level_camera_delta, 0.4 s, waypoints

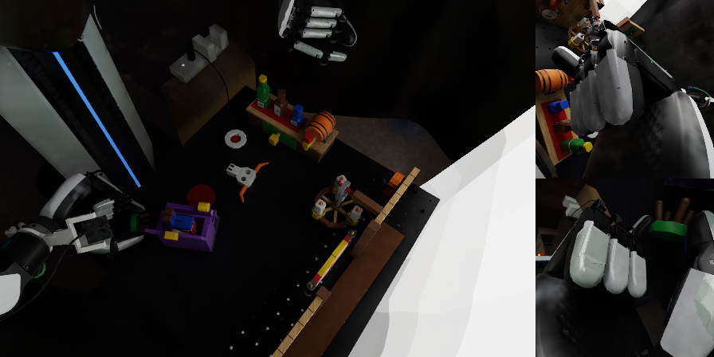R -238 622 247, 51 86 5, 9 0 -100, 34, tips 38 101 70, 40 42 76, 24 75 5, 40 72 -8, 55 71 -20. L 134 452 505, 64 68 -36, -41 -10 -91, 30, tips 17 -100 81, 18 -44 82, 14 -73 18, 31 -74 7, 48 -74 -3. Camera 665, 0 88 48, 100 0 0

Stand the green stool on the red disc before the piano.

R555390500520531538466 L500500500500500500506t500500500i500500500m500500500
